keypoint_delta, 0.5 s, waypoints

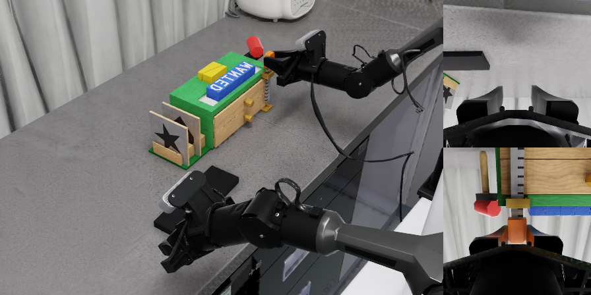R 120 661 1142, -80 8 59, -59 0 -81, 26. L -75 689 611, -62 67 42, -57 -1 -82, 42. Camera 806, 0 63 78, 100 0 0

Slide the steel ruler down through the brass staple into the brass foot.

R500516499485497479515496520 L500500500498500496503500504
